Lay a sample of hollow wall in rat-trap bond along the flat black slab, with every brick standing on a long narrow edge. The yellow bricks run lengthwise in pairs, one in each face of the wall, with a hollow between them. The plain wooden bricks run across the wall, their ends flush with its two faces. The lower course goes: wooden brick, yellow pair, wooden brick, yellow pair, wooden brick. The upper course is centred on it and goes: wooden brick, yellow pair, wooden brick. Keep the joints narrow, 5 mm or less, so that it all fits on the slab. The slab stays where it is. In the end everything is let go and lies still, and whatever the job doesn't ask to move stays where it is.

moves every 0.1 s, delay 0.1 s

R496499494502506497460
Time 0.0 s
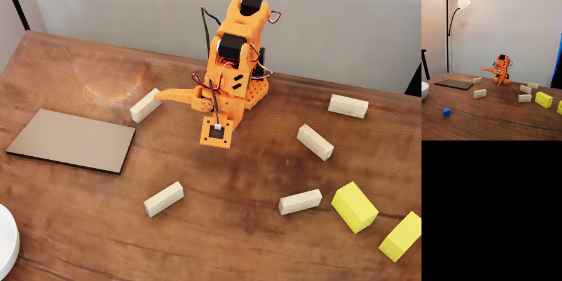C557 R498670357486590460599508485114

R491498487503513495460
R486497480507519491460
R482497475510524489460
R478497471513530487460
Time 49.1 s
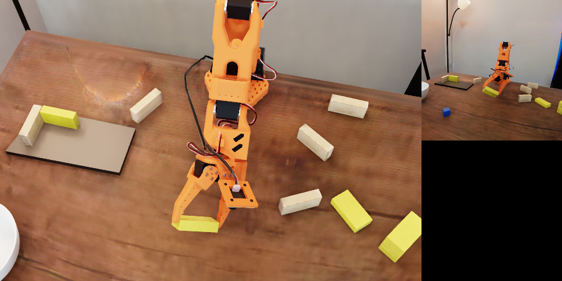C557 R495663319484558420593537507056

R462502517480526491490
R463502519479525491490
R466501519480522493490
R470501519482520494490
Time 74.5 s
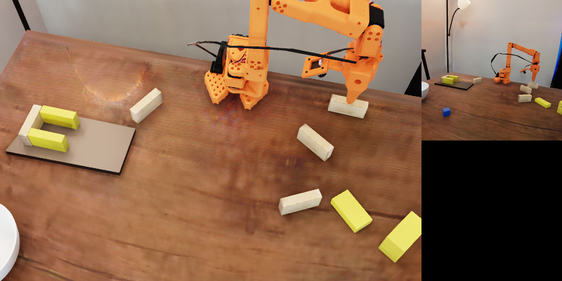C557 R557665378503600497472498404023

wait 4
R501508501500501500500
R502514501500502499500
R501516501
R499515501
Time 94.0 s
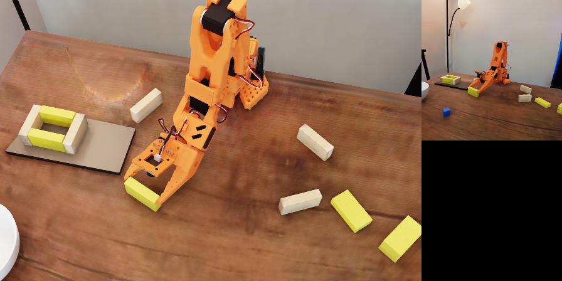C557 R475671334455554429583497445056

hold
hold
R500501500501499500514
R500500500501499500511
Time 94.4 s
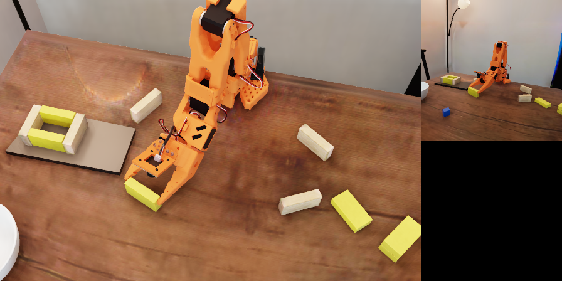C557 R475671334455554429583497445057

R501500500500499500508
hold
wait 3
R505497501500499499500
R510494501500498498500
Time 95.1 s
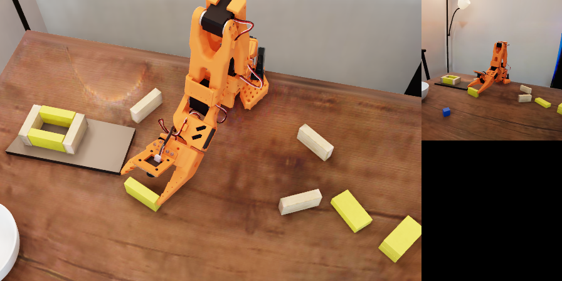C557 R475671334455553428584497445066

R510488504502497499500
R509482506505496502500
R503484504507495504500
R498489502509494506500
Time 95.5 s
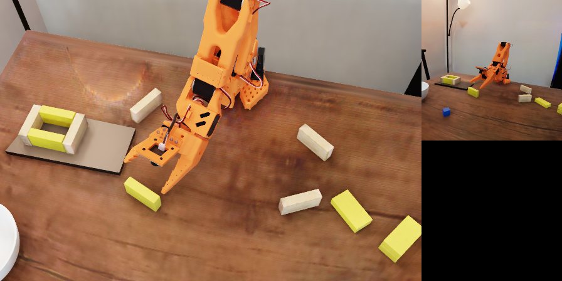C557 R477666337457558431585500447066

R497494500512493506500
R497494498513491506500
R497497499520487506500
R495499499523484506500
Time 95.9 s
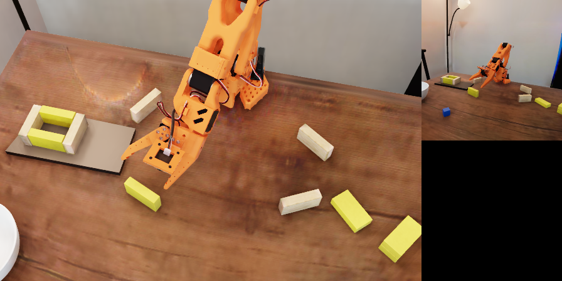C557 R478665337462569439591518463066

R494499499524483505500
R495501500524481503500
R494500499523480502500
R495501499523479500500
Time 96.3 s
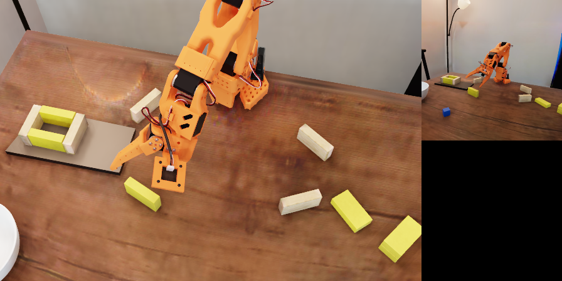C557 R476664337470585456594534501066

R496501499521478499500
R495501499520477498500
R495501499519476496500
R495501499518476495500
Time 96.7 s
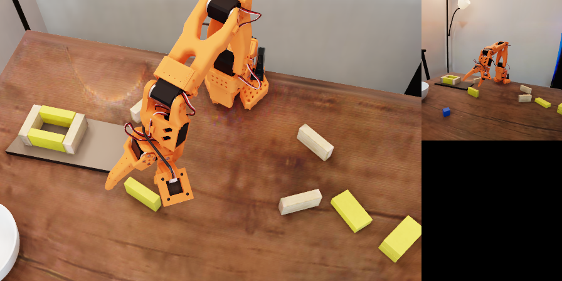C557 R474664336482596477586527544066

R496502500517477493500
R496502500515477492500
R497502500511482493500
R498501500508487494500
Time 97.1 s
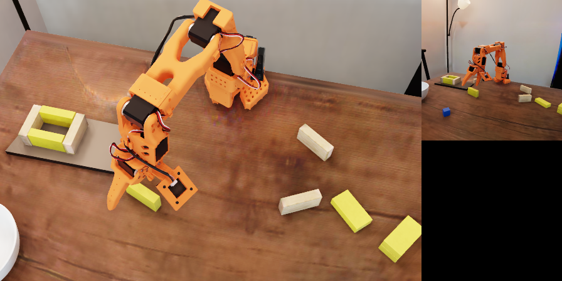C557 R473665336496600497565505576066

R498500500504493496500
hold
hold
hold
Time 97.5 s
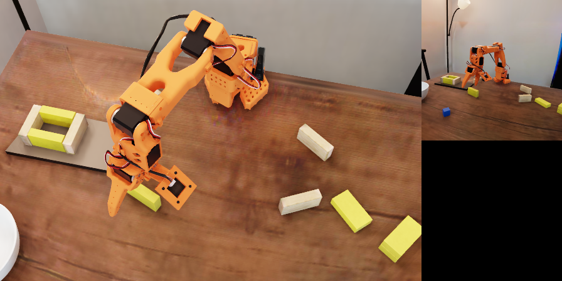C557 R473665335500600502557499582066

hold
hold
hold
hold
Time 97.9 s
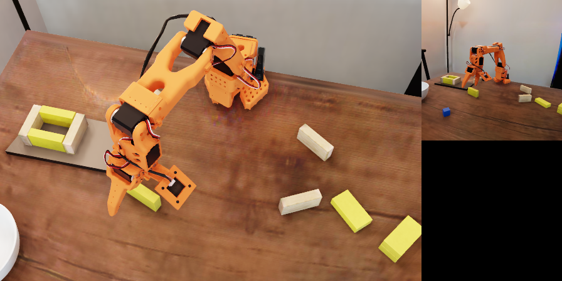C557 R473665336500600502558498582066

R499507500500501500460
R499515500500502500460
R499516499500502500468
R499515500500501500487
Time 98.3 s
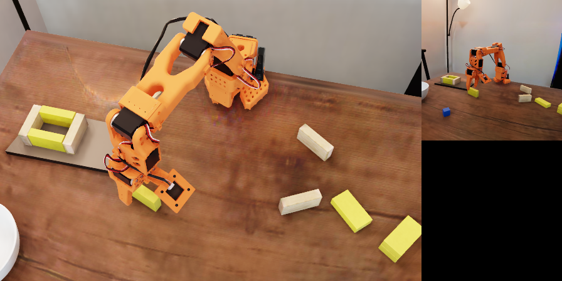C557 R472668335500600502558498582031

R499509500500500500495
R500503501
R500500500
hold
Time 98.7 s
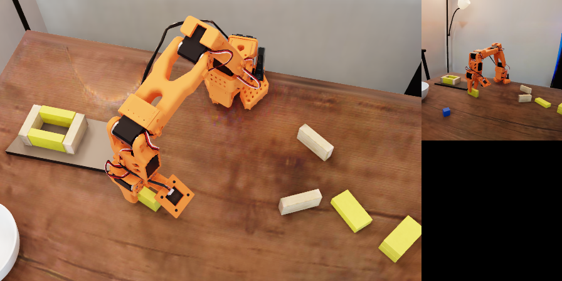C557 R472671335500600503558498581022

hold
R500501500500501500478
R500501500500501500478
R501500499500500500487
R500500500500500500487
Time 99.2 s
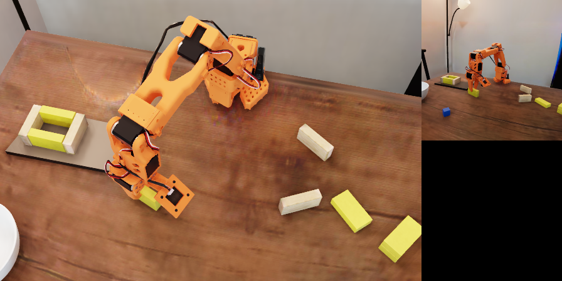C557 R472671335500600503558498581014

R500501500500500500487
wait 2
R500491500499499501490
R501483501
R494480506499496500490
R487480511498493501490
R480486523498490501490
R477490531498487501490
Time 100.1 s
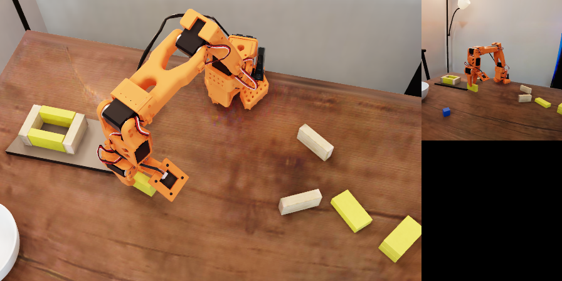C557 R469666340501600503551497586014

R478491540498486501490
R481492544499484501490
R485493538499488502490
R490495530499490502490
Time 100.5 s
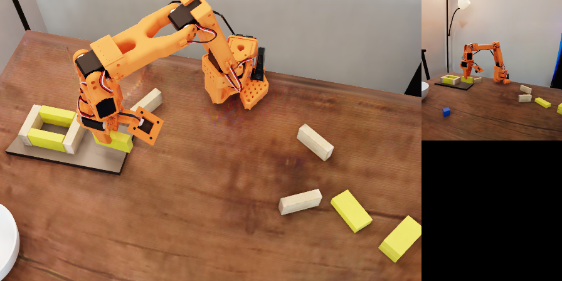C557 R459663356501600502531498595014

R492504520500493501490
R492513514500496500490
R496509507
R500503502
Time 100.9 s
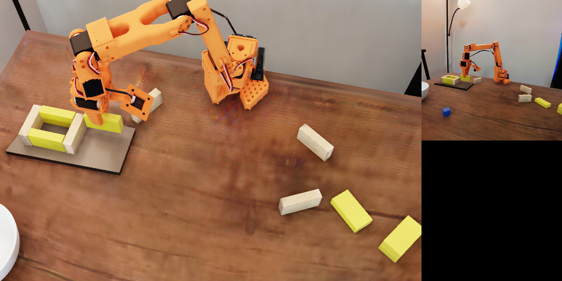C557 R456665364500600501523499597014

hold
hold
R499503500
R498505500
R498506501
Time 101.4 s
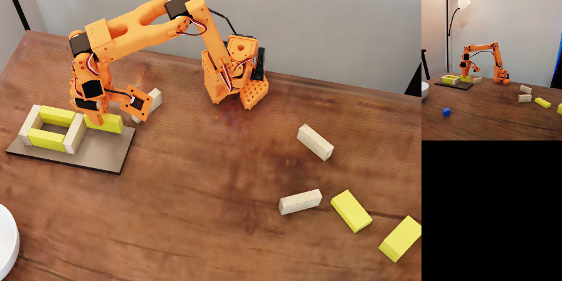C557 R455666364500600501523499597014

R498504501
R499504501
R498505501
R499503501
